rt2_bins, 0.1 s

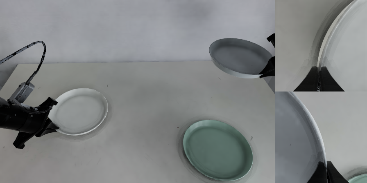R 418 -321 169, 43 21 -88, -80 -37 -48, 3. L 339 251 35, 40 -27 -88, 67 -57 48, 5. Camera 17 -1 509, 70 2 -71, 2 -100 -1

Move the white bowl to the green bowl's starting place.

0 128 128 128 128 128 128 255 128 128 128 128 128 128 255
